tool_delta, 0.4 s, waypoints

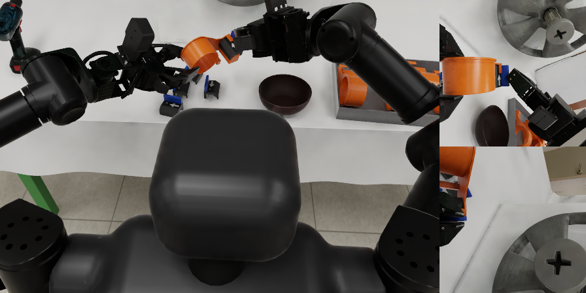R 41 510 834, -51 40 76, 83 -1 56, 5. L -82 546 772, 76 23 61, 51 37 -77, 47. Camera 685, -1 74 68, 100 2 0

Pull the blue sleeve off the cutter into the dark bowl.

R500499502500499500495 L501499500500500500454
